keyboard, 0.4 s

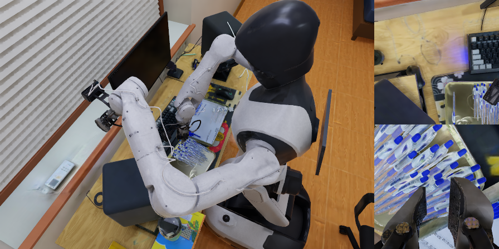R -32 1057 607, -8 98 -19, -37 15 92, 19. L -295 693 509, -49 82 31, 55 0 84, 120. Camera 1132, 0 83 56, 100 1 0

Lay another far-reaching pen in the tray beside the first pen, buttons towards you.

R> a3 r2 w15 i1 q4 j1
